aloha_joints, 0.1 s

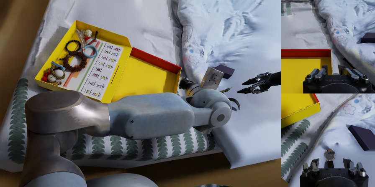R joints 101 22 -159 87 64 -28 -45, 425 -522 198, 21 17 -96, 62 -78 0, 62. L joints 6 -88 51 -99 -95 22 -73, 462 -252 183, 63 -41 -66, -46 -88 10, 29. Camera 156 204 718, 39 -39 -84, -17 -92 35
[0.097, -1.541, 0.890, -1.724, -1.665, 0.382, -1.281, 0.28, 1.767, 0.389, -2.770, 1.524, 1.125, -0.496, -0.785, 0.60]

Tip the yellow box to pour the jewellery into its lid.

[0.068, -1.535, 0.893, -1.743, -1.699, 0.373, -1.297, 0.29, 1.767, 0.389, -2.770, 1.524, 1.125, -0.496, -0.785, 0.60]
